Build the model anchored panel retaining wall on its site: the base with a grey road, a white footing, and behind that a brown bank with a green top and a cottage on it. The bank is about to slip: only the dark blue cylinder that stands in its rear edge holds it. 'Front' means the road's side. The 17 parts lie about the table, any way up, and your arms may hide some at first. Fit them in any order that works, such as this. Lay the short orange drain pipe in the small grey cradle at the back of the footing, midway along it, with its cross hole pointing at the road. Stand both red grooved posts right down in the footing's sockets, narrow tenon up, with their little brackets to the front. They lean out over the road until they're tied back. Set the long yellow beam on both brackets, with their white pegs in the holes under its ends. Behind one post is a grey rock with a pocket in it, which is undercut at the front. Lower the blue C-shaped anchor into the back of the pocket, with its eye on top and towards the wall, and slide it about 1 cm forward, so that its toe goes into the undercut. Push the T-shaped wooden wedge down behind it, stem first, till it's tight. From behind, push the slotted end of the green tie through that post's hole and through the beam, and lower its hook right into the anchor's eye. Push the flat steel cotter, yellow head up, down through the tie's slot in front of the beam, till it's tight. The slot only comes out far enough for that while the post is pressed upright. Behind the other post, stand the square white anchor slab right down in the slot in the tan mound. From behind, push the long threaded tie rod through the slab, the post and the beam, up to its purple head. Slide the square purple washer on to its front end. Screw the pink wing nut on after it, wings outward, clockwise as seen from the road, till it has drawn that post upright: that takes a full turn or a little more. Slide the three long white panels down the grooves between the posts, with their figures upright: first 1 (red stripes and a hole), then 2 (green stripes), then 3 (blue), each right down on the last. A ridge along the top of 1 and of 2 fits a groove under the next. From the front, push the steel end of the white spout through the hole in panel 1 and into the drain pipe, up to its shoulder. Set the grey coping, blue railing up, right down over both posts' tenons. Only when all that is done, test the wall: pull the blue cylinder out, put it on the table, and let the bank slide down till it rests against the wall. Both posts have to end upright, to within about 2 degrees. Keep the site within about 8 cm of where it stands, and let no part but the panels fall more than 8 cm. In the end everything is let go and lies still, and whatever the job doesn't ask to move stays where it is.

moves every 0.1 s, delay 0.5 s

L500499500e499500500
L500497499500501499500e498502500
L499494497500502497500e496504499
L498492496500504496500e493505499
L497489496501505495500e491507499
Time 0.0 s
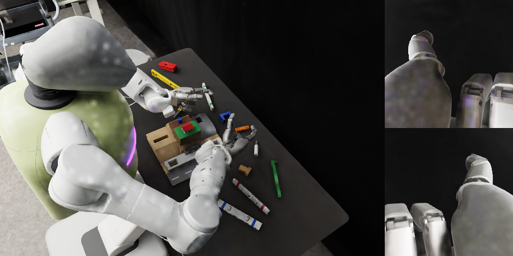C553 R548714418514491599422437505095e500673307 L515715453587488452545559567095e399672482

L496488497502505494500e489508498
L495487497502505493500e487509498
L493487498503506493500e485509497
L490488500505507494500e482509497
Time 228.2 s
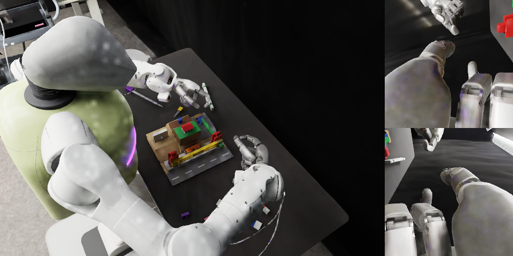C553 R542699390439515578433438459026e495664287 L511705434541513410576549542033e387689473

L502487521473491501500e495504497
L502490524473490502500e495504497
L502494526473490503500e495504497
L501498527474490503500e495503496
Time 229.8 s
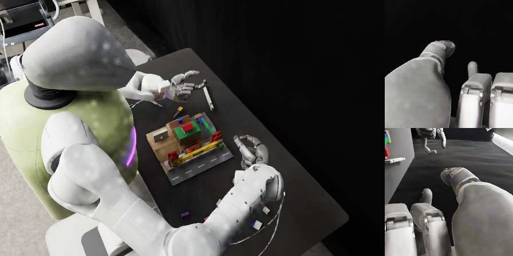C553 R542699390439515578433438459026e495664287 L511702470580441508559576471033e378694468

L491527503483495507500e496502497
L491525502484495507500e496502497
L491523500485496506500e497501498
L492521498487496505500e497501498
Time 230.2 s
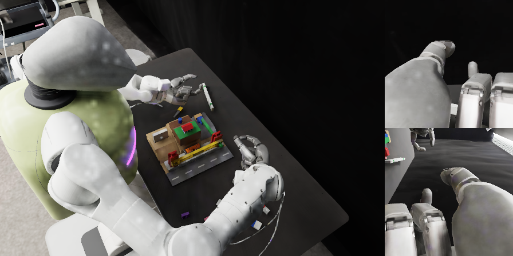C553 R542699390439515578433438459026e495664287 L507714476584457534555570454033e376695466

L492519498489497506500e497501498
L493516497490498505500e497501498
L494513497492498504500e498501499
L496510498494498503500e499500499
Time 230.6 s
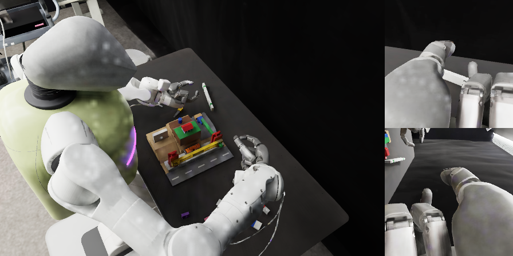C553 R542699390439515578433438459026e495664287 L504725477584477549552562441033e375696465

L497507498495499502500e499500499
L498504499e499500499
Le500500500
hold
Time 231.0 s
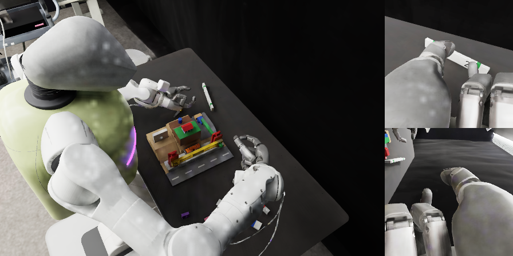C553 R542699390439515578433438459026e495664287 L500732476583492555550556433033e374696464

hold
hold
hold
L499501500499499500500e500500499
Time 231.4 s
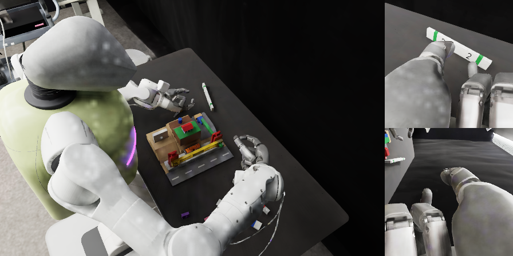C553 R542699390439515578433438459026e495664287 L499735475582497557549553431033e373696464

L497503501495497500500e499501498
L494506502490495501500e497502497
L492509503485493502500e496502496
L490511502482492502500e495503495
L488512500479491502500e494503494
L487513498477491503500e493503493
L487512496476491502500e493504493
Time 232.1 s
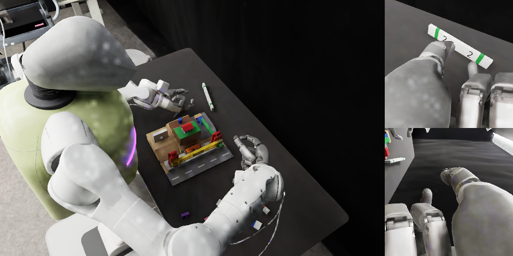C553 R542699390439515578433438459026e495664287 L498736476581501559551549429033e373697464

L487511494476491502500e492503493
L488509493477492502500e493503493
L489507492478493501500e493503493
L490505491481494501500e493502494
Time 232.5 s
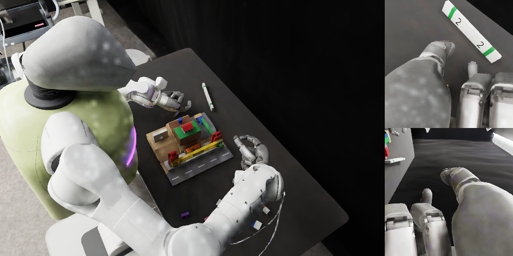C553 R542699390439515578433438459026e495664287 L494740476572522565559529425033e370698462

L492503491484496501500e495501496
L494502494488497501500e496501497
L497501496493498500500e498501497
L499501498e499501499
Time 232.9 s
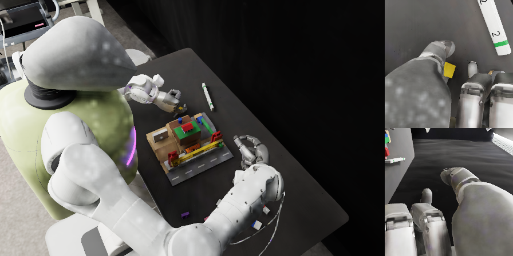C553 R542699390439515578433438459026e495664287 L489744473563546562568504427033e367699459

hold
hold
hold
hold
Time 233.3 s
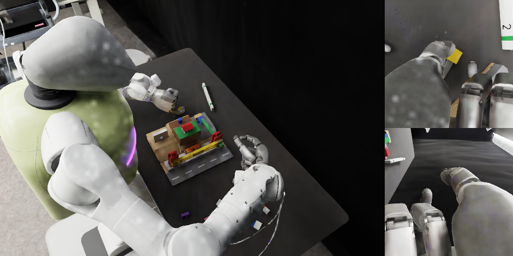C553 R542699390439515578433438459026e495664287 L486745470559559554572490432033e365700457

L502506501
L504511502
L504510502
L503508501500500500493
L503507501500500501493
L503506501500501500493
